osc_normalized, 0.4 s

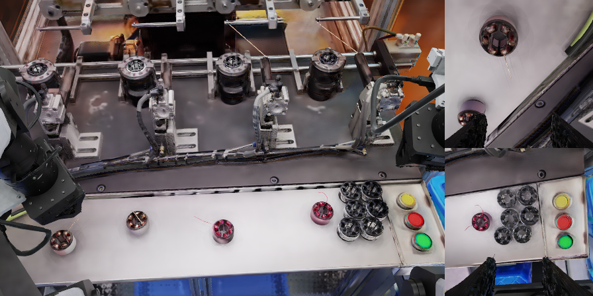R 176 -217 181, 25 7 -97, -17 -98 -11, 36. L 196 271 93, 16 -8 -98, 81 58 8, 49. Camera -117 56 622, 60 -3 -80, -6 -100 0

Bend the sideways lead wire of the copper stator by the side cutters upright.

[0.000, 0.000, 0.000, 0.000, 0.000, 0.000, 0.21, 0.014, 0.007, -0.145, -0.030, 0.015, 0.156, -0.02]
